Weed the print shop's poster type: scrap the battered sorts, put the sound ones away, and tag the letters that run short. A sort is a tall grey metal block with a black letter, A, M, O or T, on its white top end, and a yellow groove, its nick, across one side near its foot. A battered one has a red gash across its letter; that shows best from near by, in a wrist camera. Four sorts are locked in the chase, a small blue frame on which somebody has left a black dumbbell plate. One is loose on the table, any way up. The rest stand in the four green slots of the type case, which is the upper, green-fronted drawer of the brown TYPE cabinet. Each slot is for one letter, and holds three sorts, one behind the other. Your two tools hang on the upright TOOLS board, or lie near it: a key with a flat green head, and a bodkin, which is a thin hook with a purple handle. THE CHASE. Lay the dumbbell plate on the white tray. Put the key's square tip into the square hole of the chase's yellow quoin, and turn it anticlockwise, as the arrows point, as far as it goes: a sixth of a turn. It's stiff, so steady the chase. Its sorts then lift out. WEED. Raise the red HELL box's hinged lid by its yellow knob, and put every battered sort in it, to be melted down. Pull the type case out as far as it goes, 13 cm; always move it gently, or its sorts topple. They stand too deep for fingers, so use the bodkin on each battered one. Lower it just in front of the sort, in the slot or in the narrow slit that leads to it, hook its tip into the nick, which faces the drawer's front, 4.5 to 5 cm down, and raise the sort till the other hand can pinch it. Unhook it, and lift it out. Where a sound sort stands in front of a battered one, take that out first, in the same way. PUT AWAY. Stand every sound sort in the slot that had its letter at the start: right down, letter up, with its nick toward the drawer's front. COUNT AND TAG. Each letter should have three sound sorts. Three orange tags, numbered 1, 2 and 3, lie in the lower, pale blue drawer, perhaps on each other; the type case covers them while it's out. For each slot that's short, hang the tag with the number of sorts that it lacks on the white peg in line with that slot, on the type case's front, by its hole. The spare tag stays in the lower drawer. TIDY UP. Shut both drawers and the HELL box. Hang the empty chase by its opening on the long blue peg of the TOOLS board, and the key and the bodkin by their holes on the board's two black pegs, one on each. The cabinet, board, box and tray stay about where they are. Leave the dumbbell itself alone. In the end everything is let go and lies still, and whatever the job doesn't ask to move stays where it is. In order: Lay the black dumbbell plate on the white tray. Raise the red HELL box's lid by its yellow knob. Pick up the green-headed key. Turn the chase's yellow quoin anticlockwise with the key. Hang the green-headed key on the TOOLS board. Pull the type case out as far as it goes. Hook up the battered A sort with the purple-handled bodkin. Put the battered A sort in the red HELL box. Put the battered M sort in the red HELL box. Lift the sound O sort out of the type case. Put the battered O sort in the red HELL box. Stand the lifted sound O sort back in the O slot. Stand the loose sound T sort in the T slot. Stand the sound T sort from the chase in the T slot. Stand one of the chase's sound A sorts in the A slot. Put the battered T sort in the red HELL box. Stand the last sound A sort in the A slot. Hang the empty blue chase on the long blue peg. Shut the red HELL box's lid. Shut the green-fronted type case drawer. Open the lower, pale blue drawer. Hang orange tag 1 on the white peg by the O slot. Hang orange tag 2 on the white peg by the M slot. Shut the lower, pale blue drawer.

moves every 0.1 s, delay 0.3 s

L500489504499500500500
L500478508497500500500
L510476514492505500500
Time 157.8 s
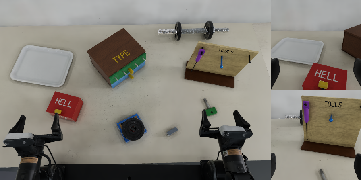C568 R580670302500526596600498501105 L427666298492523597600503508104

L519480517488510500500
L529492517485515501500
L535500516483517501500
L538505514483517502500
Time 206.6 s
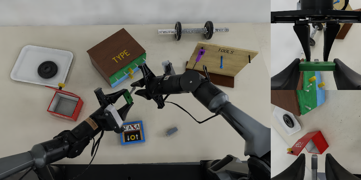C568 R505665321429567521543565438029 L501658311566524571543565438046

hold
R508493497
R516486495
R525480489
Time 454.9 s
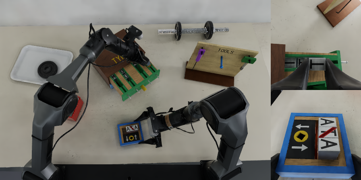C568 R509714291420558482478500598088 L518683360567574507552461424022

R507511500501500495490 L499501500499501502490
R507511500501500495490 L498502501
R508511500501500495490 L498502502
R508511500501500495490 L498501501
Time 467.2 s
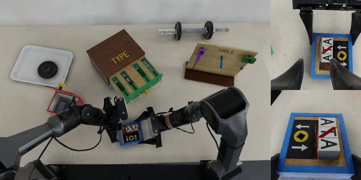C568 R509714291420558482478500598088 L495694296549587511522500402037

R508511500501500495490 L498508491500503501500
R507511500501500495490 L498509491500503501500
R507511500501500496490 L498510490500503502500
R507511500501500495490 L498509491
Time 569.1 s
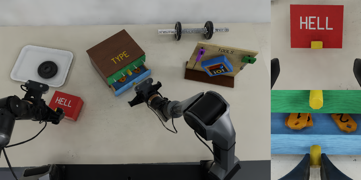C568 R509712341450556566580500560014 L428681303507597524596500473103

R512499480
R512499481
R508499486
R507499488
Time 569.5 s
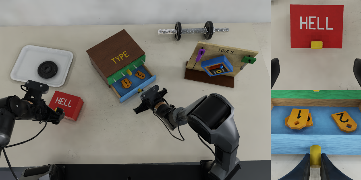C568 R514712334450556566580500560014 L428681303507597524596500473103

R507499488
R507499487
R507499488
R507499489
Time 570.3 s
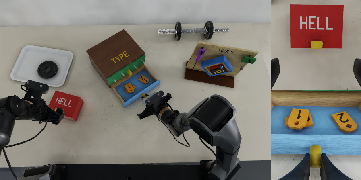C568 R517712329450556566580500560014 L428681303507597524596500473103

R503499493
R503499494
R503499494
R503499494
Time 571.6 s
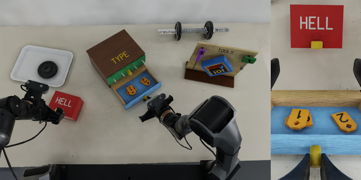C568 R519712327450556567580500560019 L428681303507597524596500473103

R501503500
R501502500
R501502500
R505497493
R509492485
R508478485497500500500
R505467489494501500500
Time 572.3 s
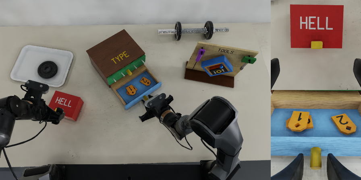C568 R519711326450556566580500560031 L428681303507597524596500473103

R496462499488501498500
R491464507482502496500
R486472513480502494500
R486480513480502494500
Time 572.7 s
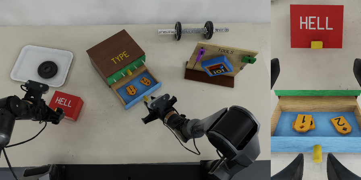C568 R520702322450559563579503561031 L428681303507597524596500473103

R486488512481501492505
R486490512481501492505
R485492512481501489505
R485494511481500487500
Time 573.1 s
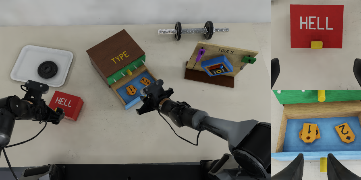C568 R514694327457577547581510558035 L428681303507597524596500473103

R486499510481501485500
R486503510482501484500
R489509508485501486500
R492511505489501488500
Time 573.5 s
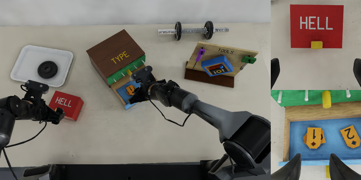C568 R509692330467589533582510556038 L428681303507597524596500473103

R494511503492501491500
R494508503494501493500
R495506502496500495500
R495505502496500496500
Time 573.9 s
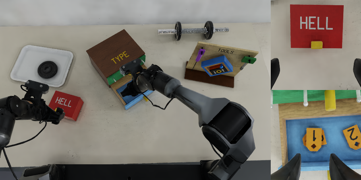C568 R506695333481596520584505554038 L428681303507597524596500473103

R495505502497500496500
R495505503497500496500
R495504502497500497500
R497502502
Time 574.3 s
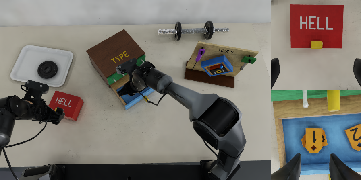C568 R505698333487598516585503553038 L428681303507597524596500473103

R498500501
R498498500
R498498500
R498498500
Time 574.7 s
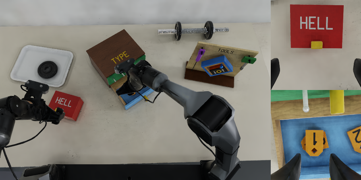C568 R505700334489598514585502553038 L428681303507597524596500473103

R498498500
hold
hold
hold
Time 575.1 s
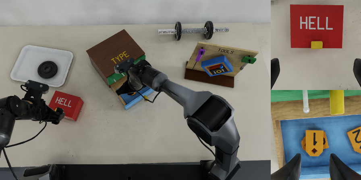C568 R504699334489598514585502553038 L428681303507597524596500473103

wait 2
R499507501
R498514502
R498518504501501500500
R498518505
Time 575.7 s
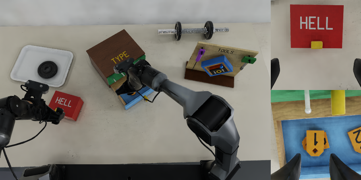C568 R504699334490599514585502553038 L428681303507597524596500473103

R499516505
R500514504
R501511503
R502511503
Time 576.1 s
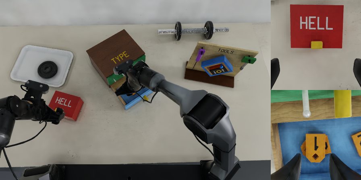C568 R503705335490598514585502552038 L428681303507597524596500473103

R502511502
R502511503
R502511502
R502508502
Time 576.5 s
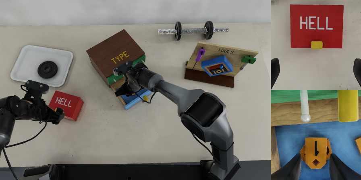C568 R503707335489598514585502553038 L428681303507597524596500473103

R502505502
R503504502
R503503502
R502503502
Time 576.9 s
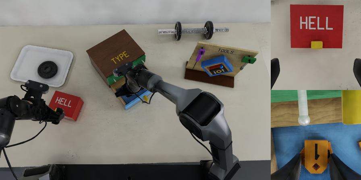C568 R503709335490598514585502553038 L428681303507597524596500473103

R502503501
R502502501
R502502500
hold
hold
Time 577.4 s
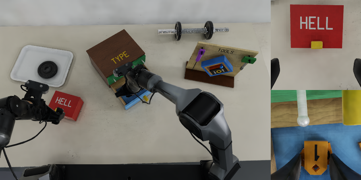C568 R503710336489598514585501553038 L428681303507597524596500473103

hold
R501500500500501500482
R501500500500501500482
R500500500500500500490
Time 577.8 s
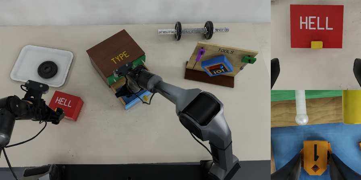C568 R503710336489598515585501553038 L428681303507597524596500473103

R500500499499500500491
R500500499499500500491
hold
R501489499
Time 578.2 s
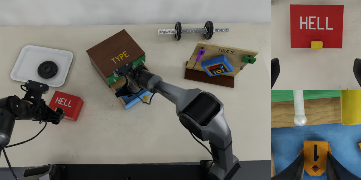C568 R503710336490598515585501552029 L428681303507597524596500473103

R501479499
R501474499
R499469501
R497475503
R497482503
R497488503
R497490502
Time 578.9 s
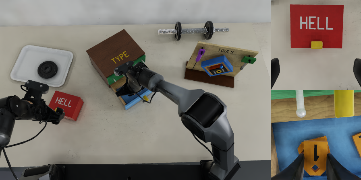C568 R504705335491599513585500552029 L428681303507597524596500473103

R497490503
R497490503
R498491502
R499494501
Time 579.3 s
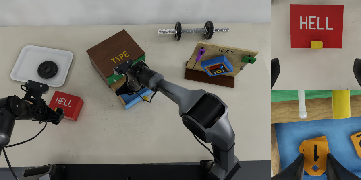C568 R504704335491599513585500552029 L428681303507597524596500473103

R499497500
hold
hold
hold
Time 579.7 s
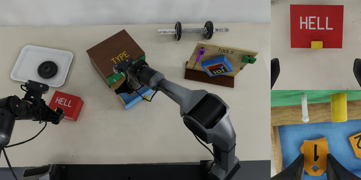C568 R503702336490598514585501552029 L428681303507597524596500473103

R500493498503494501490
R500486496506489502490
R501480494510484502490
R501478494513481502490
R501479495514480502490
R499481496515478501490
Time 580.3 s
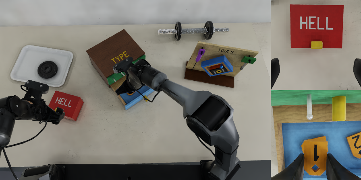C568 R504696335486597519579500561029 L428681303507597524596500473103

R498485498516478500490
R496488500517478500490
R495492502517479500490
R494494503517479499490
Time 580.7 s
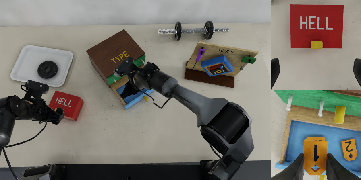C568 R505689334478594527566493575029 L428681303507597524596500473103

R493496504517479499490
R492497504518479498490
R493498505518480498490
R494498506519481498490
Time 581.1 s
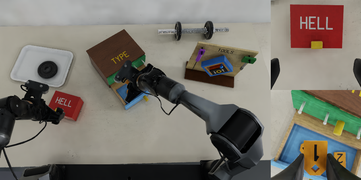C568 R504687335470588537548480586029 L428681303507597524596500473103

R493497505519480498490
R493496505519480498490
R492496505519481498490
R493496505519482499490
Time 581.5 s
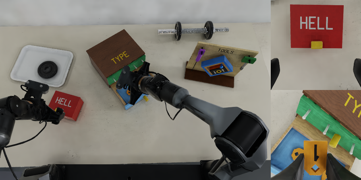C568 R502686337462581546529463588029 L428681303507597524596500473103

R494496505517484499490
R495496505516486498490
R496497504514488499490
R496498503512490500490
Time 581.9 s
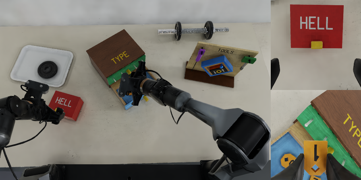C568 R500685339453572552509446584029 L428681303507597524596500473103

R495499503515488499490
R494500502517486497490
R494504502519485496490
R495508502519485495490
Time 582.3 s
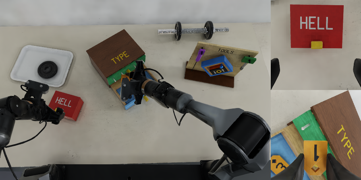C568 R498683341446563556497432573029 L428681303507597524596500473103

R496515502519487496490
R496519501520487496490
R496519501519488496490
R497517501517491497490
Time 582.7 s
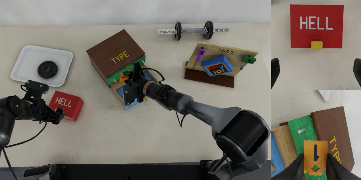C568 R496684342439553559482418554029 L428681303507597524596500473103

R498514500514494498490
R499510499508496499490
R498508501504498500490
R497508503
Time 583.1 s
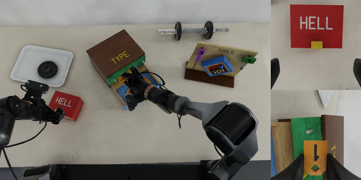C568 R495688343434544561474411537029 L428681303507597524596500473103

R496509504
R495507506
R496504504
R497502502
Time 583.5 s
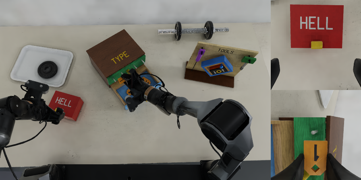C568 R495690344434544561473410534029 L428681303507597524596500473103

R497502501
R497501500
R498501500
R498501500
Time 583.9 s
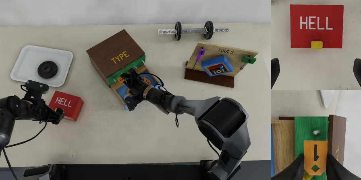C568 R494691345434543561473410534029 L428681303507597524596500473103

hold
hold
hold
hold
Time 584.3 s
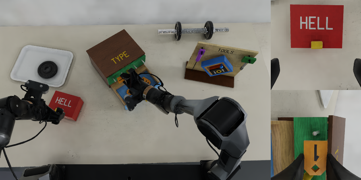C568 R494691345433542562474410534029 L428681303507597524596500473103

hold
R500501500500498500490
R499502501500497501490
R498502503500497501490
R497501504
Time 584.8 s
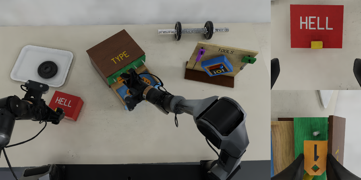C568 R494691345433542561474410534029 L428681303507597524596500473103

R497501504
R497502504
R498502503
R499501501
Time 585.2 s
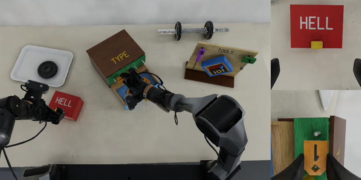C568 R493692346431542560474409533029 L428681303507597524596500473103

hold
hold
R499500502
R497500505
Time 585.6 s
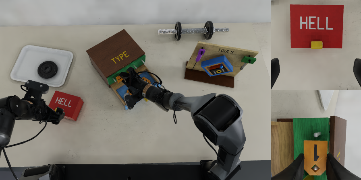C568 R492692347431542559474409533029 L428681303507597524596500473103

R496501506
R496502506501499500490
R498503504
R499502502
R500501500500500500514
R500500500500500500513
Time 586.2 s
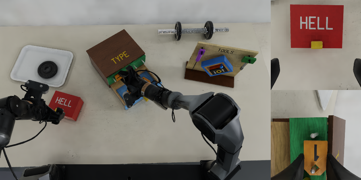C568 R491693349431541559474409532029 L428681303507597524596500473103

R500500500500500500509
hold
hold
hold
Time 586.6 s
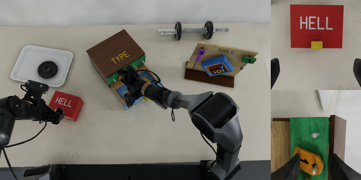C568 R491693349431541559474409532041 L428681303507597524596500473103

hold
hold
R505498496
R509495492
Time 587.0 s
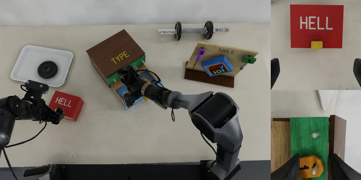C568 R491693349431541559474409532042 L428681303507597524596500473103

R509496492
R510495490
R510495490
R510495490
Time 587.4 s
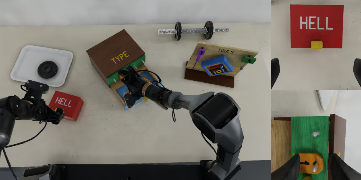C568 R493692347431541559474409532042 L428681303507597524596500473103

R509495491
R507496492
R507496492
R508496492
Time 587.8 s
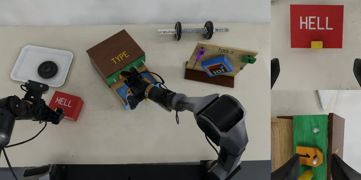C568 R495691345431541559474409532042 L428681303507597524596500473103

R509496492
R507497493
R504498495
R503498496
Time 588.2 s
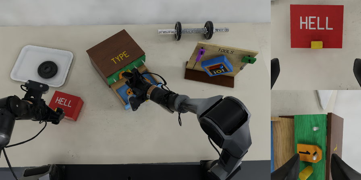C568 R497689344431541559474409532042 L428681303507597524596500473103

R503499496
R503499497
R503500497
R502499498
R501499498
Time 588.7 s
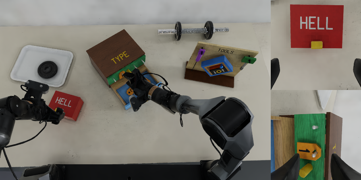C568 R497689343431541559474409532042 L428681303507597524596500473103

hold
hold
hold
hold
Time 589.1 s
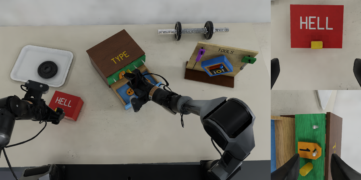C568 R498689343431541559474409532042 L428681303507597524596500473104

R503498500494504499500
R506496500489508497500
R510496501484513496500
R511495504482515496500
R512493505480517498500
R512492504480517499500
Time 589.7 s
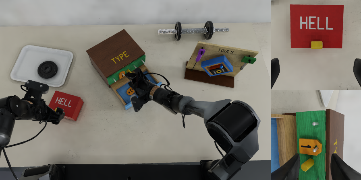C568 R501688343436548560474413541042 L428681303507597524596500473103

R513494504479517501500
R513495504479517501500
R513497504479518501500
R512498503480516500500
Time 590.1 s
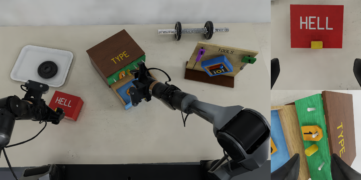C568 R506686344451564559484426566042 L428681303507597524596500473104

R510501501480515501500
R511503501479516501500
R511507501479517501500
R512512501478517501500
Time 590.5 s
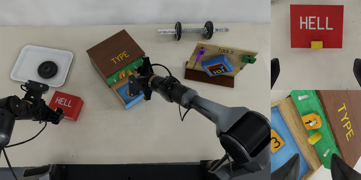C568 R510685345461576553497442581042 L428681303507597524596500473103

R511518501478517501500
R511520500478517501500
R510521500479518501500
R510521500479518500500
